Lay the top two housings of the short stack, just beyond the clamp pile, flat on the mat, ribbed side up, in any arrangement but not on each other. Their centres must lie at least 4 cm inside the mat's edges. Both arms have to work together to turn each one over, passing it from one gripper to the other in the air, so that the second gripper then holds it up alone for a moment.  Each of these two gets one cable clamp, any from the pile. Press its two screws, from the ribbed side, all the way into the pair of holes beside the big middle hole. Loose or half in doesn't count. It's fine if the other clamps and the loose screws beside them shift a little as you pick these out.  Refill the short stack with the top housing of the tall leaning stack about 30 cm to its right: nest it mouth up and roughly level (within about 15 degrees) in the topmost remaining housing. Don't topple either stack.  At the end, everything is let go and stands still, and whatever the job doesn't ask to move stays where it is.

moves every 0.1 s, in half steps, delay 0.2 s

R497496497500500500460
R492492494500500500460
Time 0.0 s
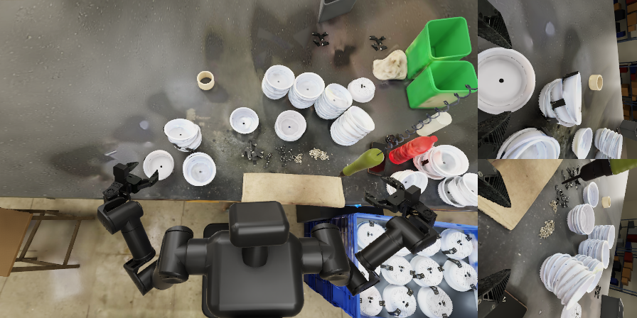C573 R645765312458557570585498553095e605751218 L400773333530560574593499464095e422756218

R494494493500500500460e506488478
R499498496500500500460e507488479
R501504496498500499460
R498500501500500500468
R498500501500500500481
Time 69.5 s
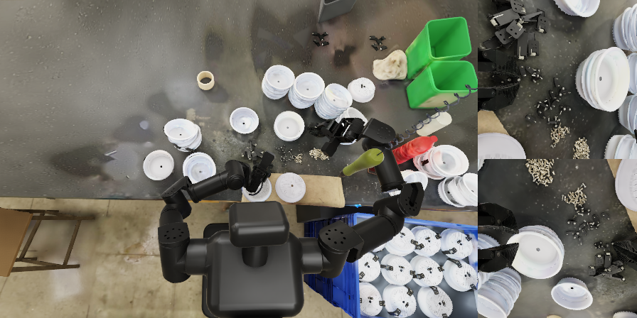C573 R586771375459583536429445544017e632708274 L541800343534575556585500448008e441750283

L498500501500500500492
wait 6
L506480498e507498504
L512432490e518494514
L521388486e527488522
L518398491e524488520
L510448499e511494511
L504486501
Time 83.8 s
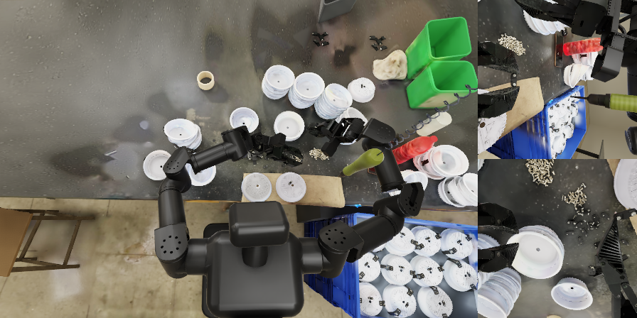C573 R586771375459583536429445544017e632708274 L573766329586541470466503406022e445724305

L433528429514556506490e508492506
L423534438513554511490e507492504
L413536447514552515490e505492505
L410536458514548515490e505492505
L409536469512546515490e505492505
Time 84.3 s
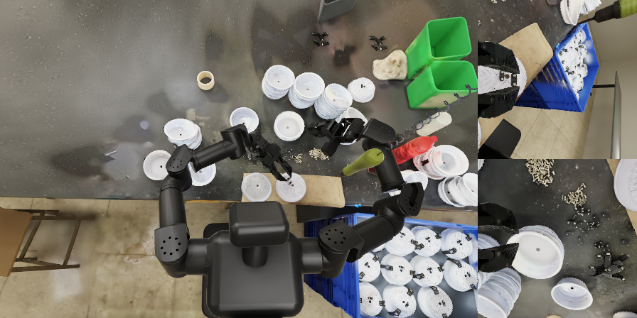C573 R586771375459583536429445544017e632708274 L554773311557552437423508436022e447722306

L409536479511542518490e507494502
L418532487511536516490e505494503
L428524493510530514490e502496501
L437520499508524512490e502496501
L455512502505518509490e502496501
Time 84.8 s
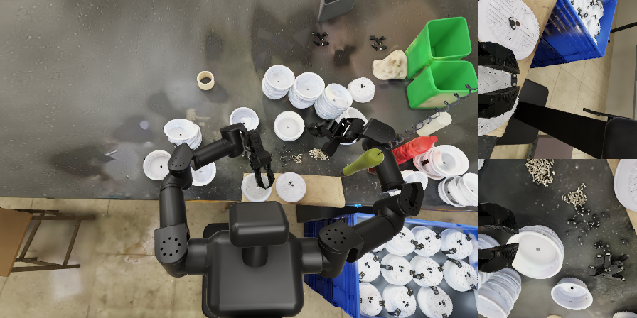C573 R586771375459583536429445544017e632708274 L532781305524565428405500469022e448721307

L474510503504510505490e502498501
L492504500e500500500
L496502501
hold
hold
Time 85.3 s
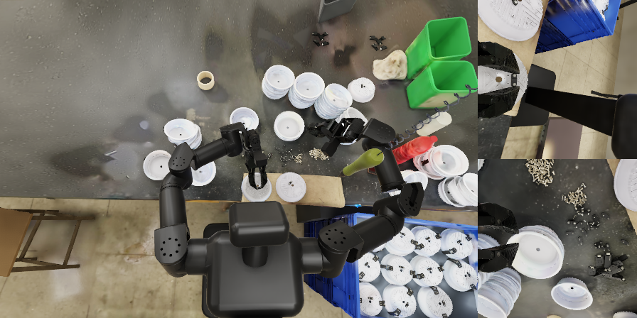C573 R586771375459583536429445544017e632708274 L526783305515567428403497477022e448720307

hold
L501512502
L501522504
L502522501
L500520500e512490505
L498518499e508486506
L490518503502500506490
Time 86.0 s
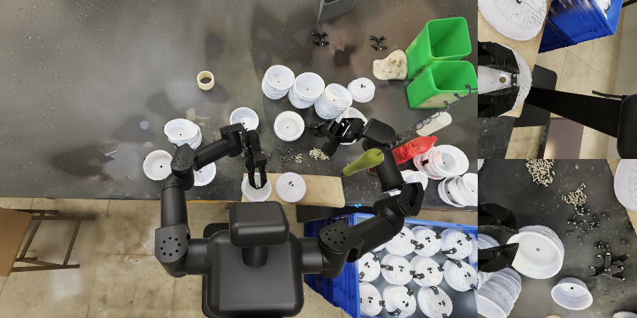C573 R586771375459583536429445544017e632708274 L526786305516567428403498477022e450722306

L494514502
L496514501
L496514499
L496516499
L494518500499498504490e505492505
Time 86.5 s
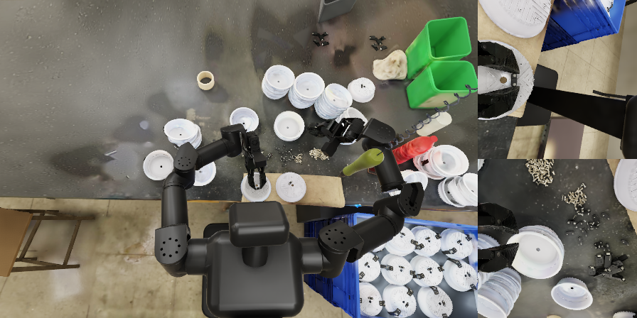C573 R586771375459583536429445544017e632708274 L525789306515567428403497477023e451720307

L494520500e505490505
L492520500502500506490
L492518500
L491518498
L491518498
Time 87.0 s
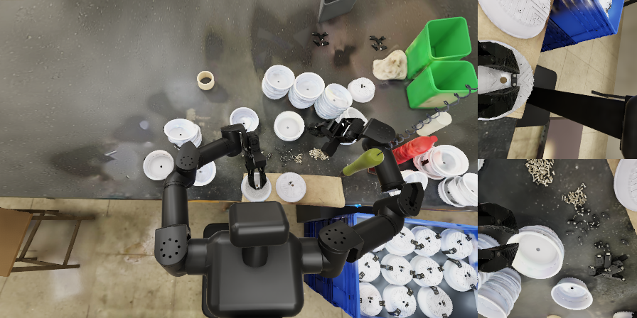C573 R586771375459583536429445544017e632708274 L526789306515567427403497477023e452719308

L491518498
L491518498
L491518498
L491518498
L491518498
L491518498
L491518498
L491518498
L491518498
L496506499501500502490
L500494500
L500496500500500500514
L500498500500500500511
L500500500500500500509
L500498500
hold
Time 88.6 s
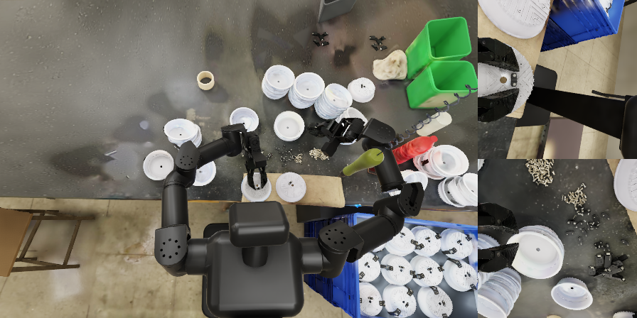C573 R586771375459583536429445544017e632708274 L525789305515567427403496477031e452718308

L500496500
L500486500e498478509
L500474500e494472510
L495466504502502501468
L499458502500500500468
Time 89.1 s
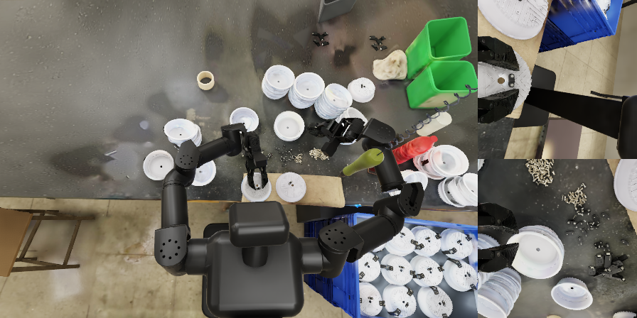C573 R586771375459583536429445544017e632708274 L526786305515567427403496477032e451716309

L501472502500500500477
L501490502
hold
hold
L499502496502500501500e496500499
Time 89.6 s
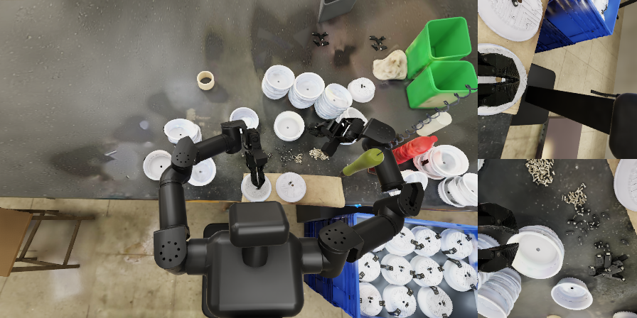C573 R586771375459583536429445544017e632708274 L525781306515567427403496477000e448712310

L497510488510502506500e483502498
L498516486523502508500e472504495
L504514491531502506500e465504493
L508504500532500502500e467504494
L509498504522498498500e478502496
L504496501508500498500e489502499
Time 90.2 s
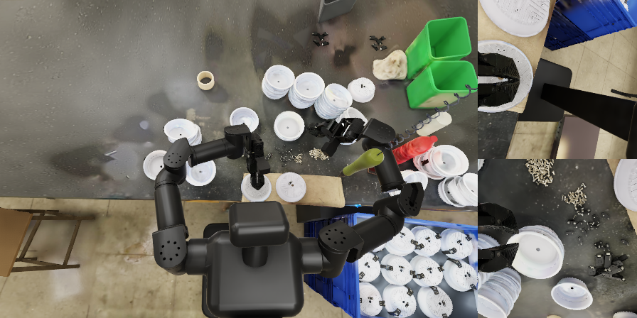C573 R586771375459583536429445544017e632708274 L525785305510580441403494477000e444713309

hold
hold
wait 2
L502510501
L502518501
L500514500
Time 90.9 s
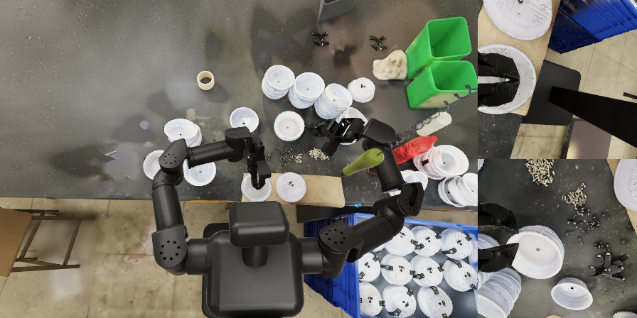C573 R586771375459583536429445544017e632708274 L525785305510584446403496476000e441713309

L498512499
L496514501
L496514499
L496514501499498502500
L494516502e505494503
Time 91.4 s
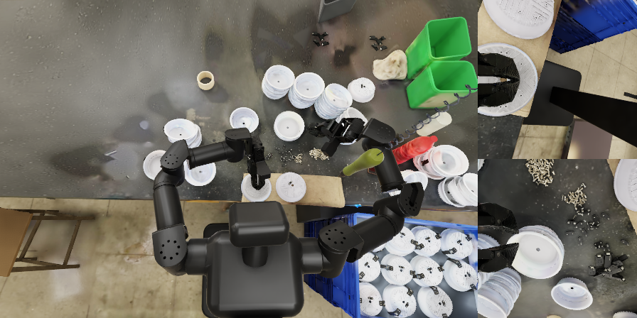C573 R586771375459583536429445544017e632708274 L525788305510584446403497476000e442714308

L494520500e502494501
L492522500502498506500
L492522500
L492522500
L492522500
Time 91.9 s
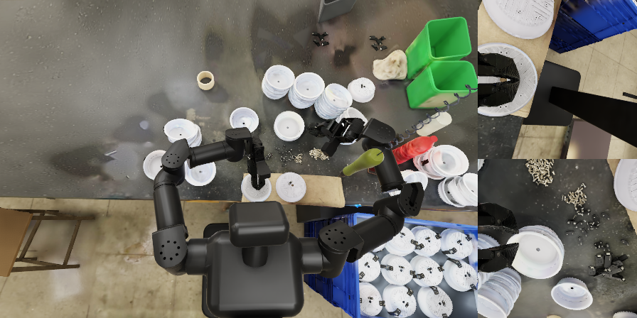C573 R586771375459583536429445544017e632708274 L525788305510583445403496476000e443713309

L492522500
L490520501
L490520501
L490522501
L490522501
L490522501
L490522501
L490522501
L490520501
L490520501
L496508501502498501500
L500494500502500499500
L500468500
L499442502
L501456504
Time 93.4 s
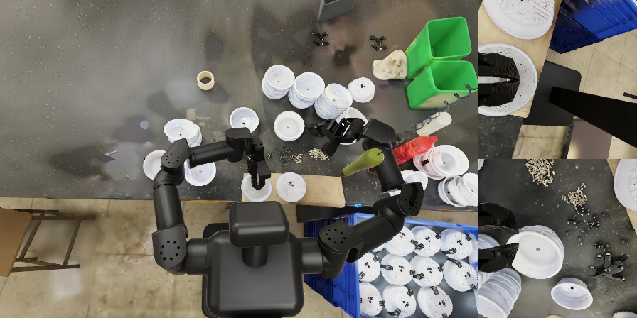C573 R586771375459583536429445544017e632708274 L525787305510583446403496476000e442713309

L501484504
hold
hold
L500498506e502498501
L501490527e513496503
L505482555e529494507
